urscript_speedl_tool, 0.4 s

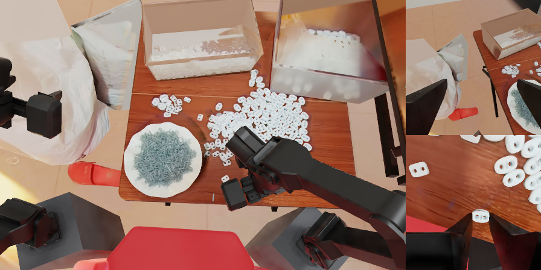R 140 760 145, 0 100 0, 94 0 34, 17. L -289 494 271, 22 65 72, 95 3 -31, 86. Camera 774, 1 94 35, 100 -1 0

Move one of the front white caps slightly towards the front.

speedl(in_tool([0.000, 0.000, 0.000, 0.00, 0.01, -0.02]), a=5) # right
rq_move(164) # right
speedl(in_tool([0.000, 0.000, 0.000, 0.00, 0.00, 0.00]), a=5) # left
rq_move(0) # left
